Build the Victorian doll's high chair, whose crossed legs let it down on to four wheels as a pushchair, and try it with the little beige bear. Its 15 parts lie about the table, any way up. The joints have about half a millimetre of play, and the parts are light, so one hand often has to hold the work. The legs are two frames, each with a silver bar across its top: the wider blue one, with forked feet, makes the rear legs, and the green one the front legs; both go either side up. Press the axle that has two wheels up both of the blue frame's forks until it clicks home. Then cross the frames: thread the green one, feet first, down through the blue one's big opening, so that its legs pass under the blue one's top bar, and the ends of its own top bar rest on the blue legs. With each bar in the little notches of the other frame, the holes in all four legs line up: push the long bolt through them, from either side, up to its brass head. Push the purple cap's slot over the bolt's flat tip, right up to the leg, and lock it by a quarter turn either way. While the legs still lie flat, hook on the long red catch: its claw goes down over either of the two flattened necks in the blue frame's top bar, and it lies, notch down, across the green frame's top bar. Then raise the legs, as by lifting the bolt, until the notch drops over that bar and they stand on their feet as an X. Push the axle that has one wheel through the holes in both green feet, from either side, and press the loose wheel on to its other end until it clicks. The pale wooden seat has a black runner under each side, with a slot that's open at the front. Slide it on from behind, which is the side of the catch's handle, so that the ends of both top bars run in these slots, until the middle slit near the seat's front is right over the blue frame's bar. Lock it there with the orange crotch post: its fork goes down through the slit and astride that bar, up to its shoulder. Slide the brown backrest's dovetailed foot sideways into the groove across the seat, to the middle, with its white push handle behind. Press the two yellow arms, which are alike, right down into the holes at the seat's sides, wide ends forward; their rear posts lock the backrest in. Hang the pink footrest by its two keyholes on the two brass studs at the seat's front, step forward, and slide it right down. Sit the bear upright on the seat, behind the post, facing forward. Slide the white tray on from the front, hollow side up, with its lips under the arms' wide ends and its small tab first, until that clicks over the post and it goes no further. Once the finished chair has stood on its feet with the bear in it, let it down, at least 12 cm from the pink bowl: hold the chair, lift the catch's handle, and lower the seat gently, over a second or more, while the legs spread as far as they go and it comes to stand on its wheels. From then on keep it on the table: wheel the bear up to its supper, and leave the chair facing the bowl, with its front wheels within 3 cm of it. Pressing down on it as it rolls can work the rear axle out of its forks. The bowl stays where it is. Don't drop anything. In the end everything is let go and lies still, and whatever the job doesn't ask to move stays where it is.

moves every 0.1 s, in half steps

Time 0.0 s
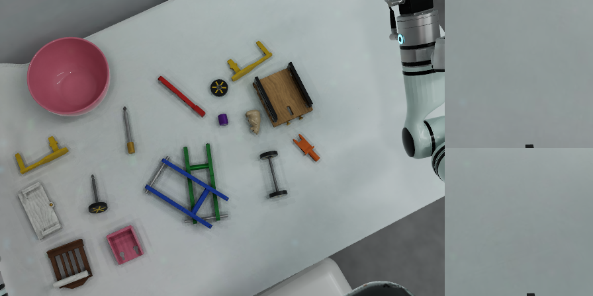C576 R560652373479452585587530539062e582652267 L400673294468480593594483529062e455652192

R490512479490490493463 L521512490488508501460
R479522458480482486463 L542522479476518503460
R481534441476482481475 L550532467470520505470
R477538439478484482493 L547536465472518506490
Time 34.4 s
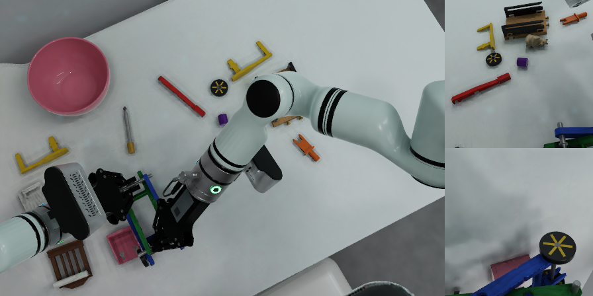C576 R472714261447566446544467417006e559638285 L462716287549575543545520413008e422620209

R487506520503500499495
R488508519505500503495
R488508519505500503495
R493504510
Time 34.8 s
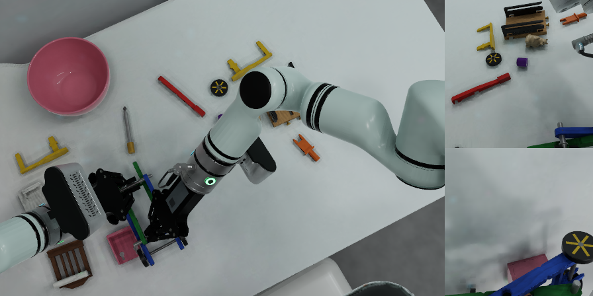C576 R469715265447567448544469416006e555636285 L462716287549575543545520413008e422620209

R494502508502500501495
R495504511504500502495
R494504512e493492505
R492504512504502502495
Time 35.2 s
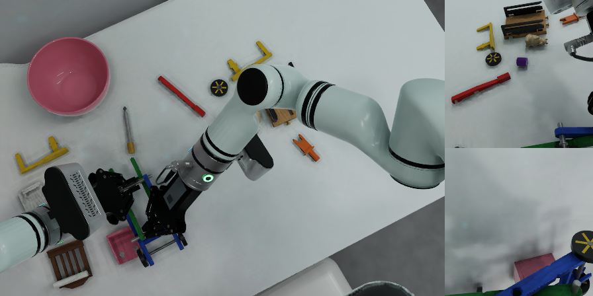C576 R468716267446567449545471415006e553635285 L462716287549575543545520413008e422620209

R493506514505502503495
R495504509
R498502504
hold
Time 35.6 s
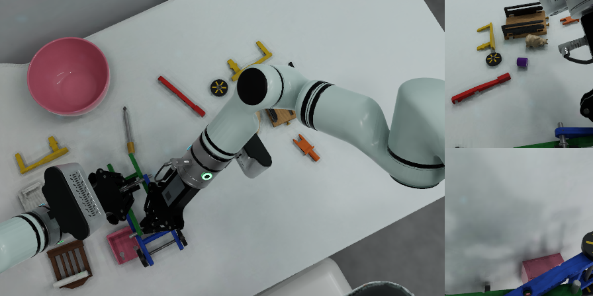C576 R468717268445567451544473414006e552635285 L462716287549575543545520413008e422620209

hold
hold
hold
R522500500 L521500499
R542502501504500502495 L540500500
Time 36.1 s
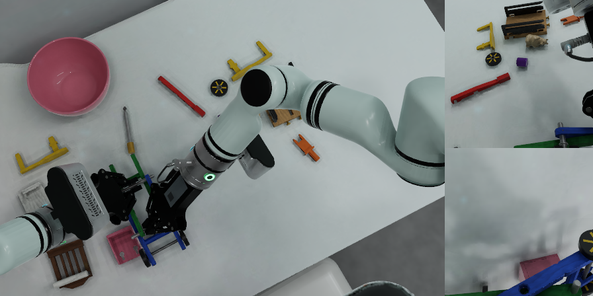C576 R470716268445567451544474414006e557636286 L464716287549576543546520413008e422620209

R563506503505500503495 L563502500
R572508503505500503495 L571504502498502499493
R555508503 L555502501
R554510505504500502495 L555504503499502497493
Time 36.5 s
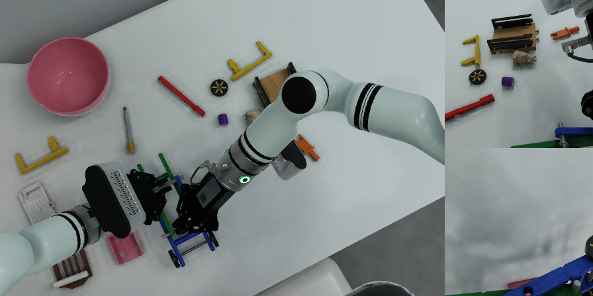C576 R481717268444568452545477414006e572639287 L476717287550576542546518413008e423619213

R563512503 L562512502496500498493
R556516504 L558510500
R554516505 L555512501497504496493
R555516501502500501495 L553518502494502495493e525522522
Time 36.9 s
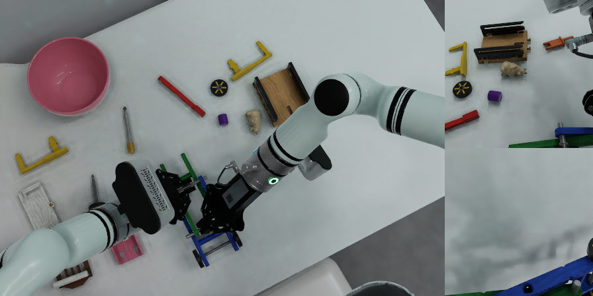C576 R492720268443568453546479414006e582640286 L487719287552576540546515412008e426621218

R555518501 L554518500493502496493
R540522500 L540520500495502497493
R528522503 L526522502495502497493
R522520500497500496495 L521524499493500496493
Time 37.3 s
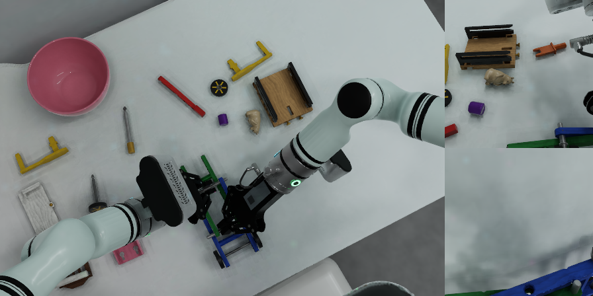C576 R500723268443568453546479414006e587641284 L494723287554576536546509411008e431625221

R518518500 L515520501495500497493e520530497
R514514503 L513516502496500498493e517528493
R513512502 L511514501496500498493
R510508498 L508510497
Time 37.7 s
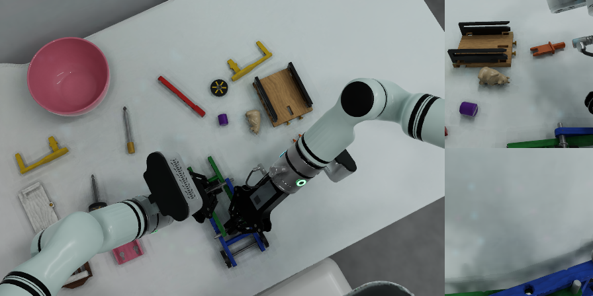C576 R502726269444568453546477414006e587642284 L497726287555576534546506411008e435629221

R504510500498502499495 L503512499496500498493
R502512501496502498495 L500514500
R502512501 L500516500
R502508501 L498510499
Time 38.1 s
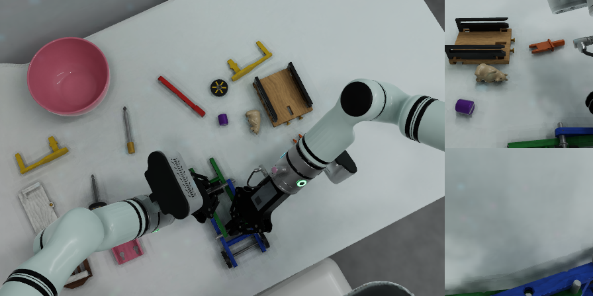C576 R502728268444567452545476414006e585642283 L497728287556576532546504411008e437631221

R501504503 L498506499
L498504499
L498504499
L498504499
L498504499
L498504499
L498504499
hold
L498504499
L498504499
L498504499
L498504499
R500502500500500500514 L499504497498500499514
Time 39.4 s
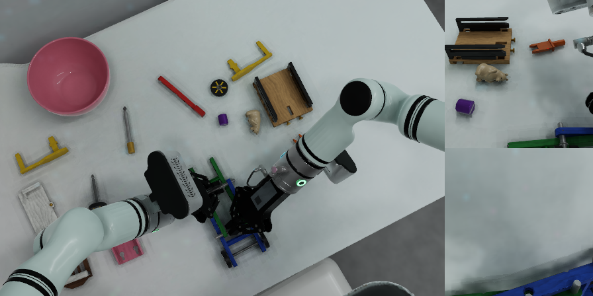C576 R502728268444567452545475414006e585643283 L497728287556576533546504411008e437631221

R500502500500500500508 L499504497498500499508
R500500500498500499506 L498504499500500500505
R500496496
R498496495
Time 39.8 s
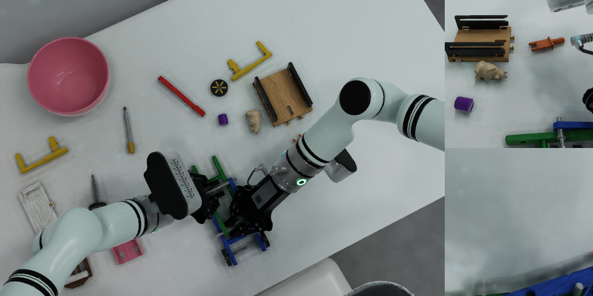C576 R503729269445568452545475414014e585643283 L497729287556576532546504411015e437632221

R497496496
R499498497
hold
hold
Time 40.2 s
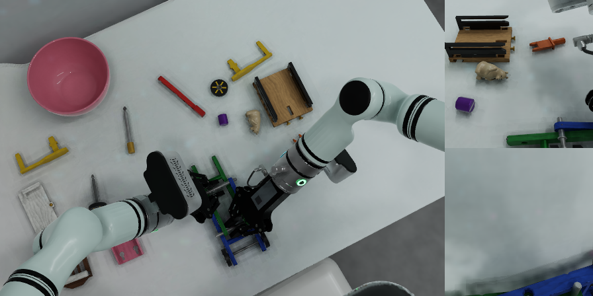C576 R503728269445568451545475414014e585643283 L497729287556576532546504411015e437632221

R505490507 L490484493
R512482513 L478470486
R520474522 L466466487496492507509
R525472522 L463470488493484514509
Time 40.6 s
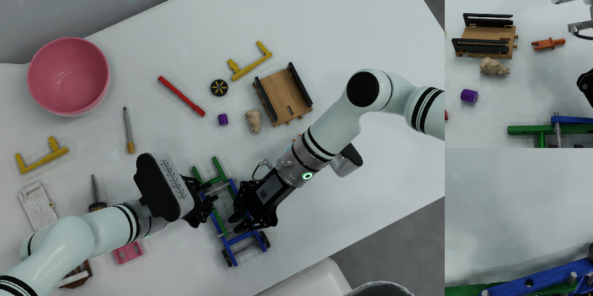C576 R505724271445567451545475414014e587641285 L493724284553578532551501414020e432625221

R517484515 L472474497492482521506
R506496505 L471480508492478525500
L474480516494478526500
L473486513494474530500e504502502
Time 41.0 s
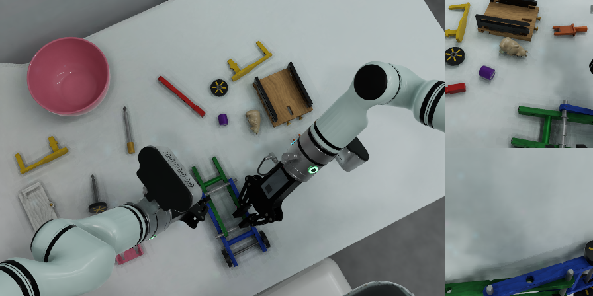C576 R507723272445568451545475414014e589640285 L489722283539587532563500422023e431612230

L465488516492468534500
L459484533496460534500e516540495
L459484535500460531500e523546498
L472494515497466523500
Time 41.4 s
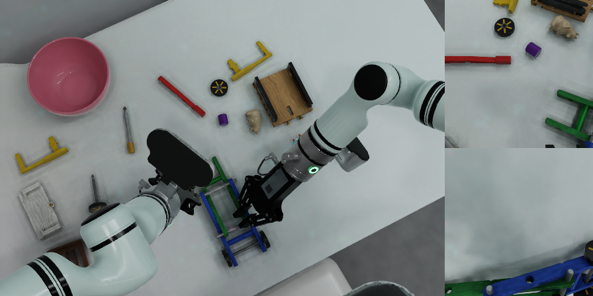C576 R507723272444568451545475414014e589640285 L482720287512593534580511442023e434618231

L476502503494468517500
L478498513496468516500
L469498518499466515500
L470498519499466511500e532522512
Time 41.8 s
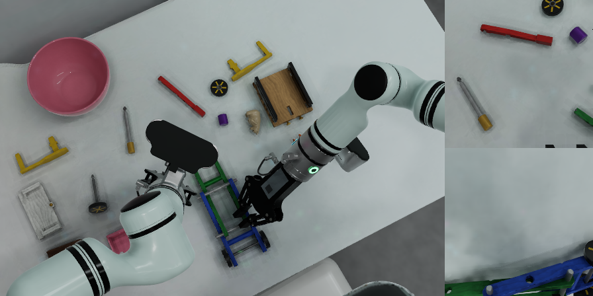C576 R507723272444568451545475414014e589640285 L476720290493594532591519463023e441621234

L465500520502464505500e521522502
L464504518504460500500
L461508516503462495500
L461508520505464491500
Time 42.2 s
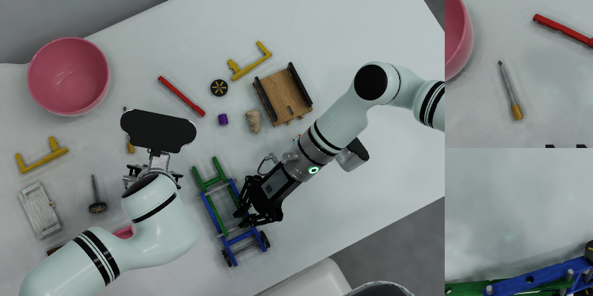C576 R507723272444567451545475414014e589640285 L468721294486594531598518489023e443624234

L463508519505466487500
L469508516505474487500
L473508513505478487500
L481504506502488492500
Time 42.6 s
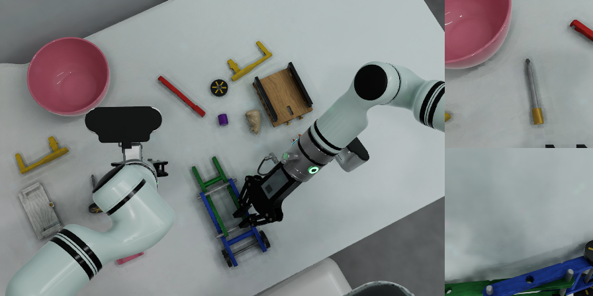C576 R507723272444567451545475414014e589640285 L463722297489594532599510507023e442625232

L484504505501490494500
L487504509501490494500
L483506507501488494500
L485506508502488492500
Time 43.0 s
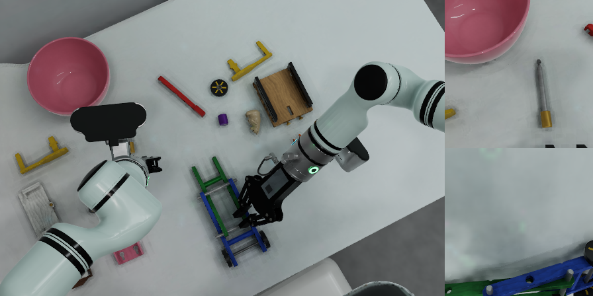C576 R507723272444567451545475414014e589640285 L461723298491594532599505514023e441626231

L485506508502490492500
L485504508502490492500
L489502504502492496500
L493500501
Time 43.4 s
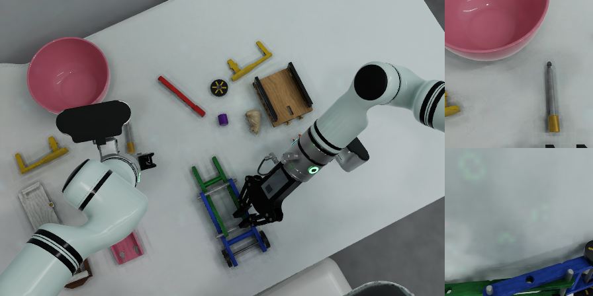C576 R507723272444567451545475414014e589640285 L459724299493594532598500520023e440626230

hold
hold
hold
L495508518498500499493
L491516531498500499493
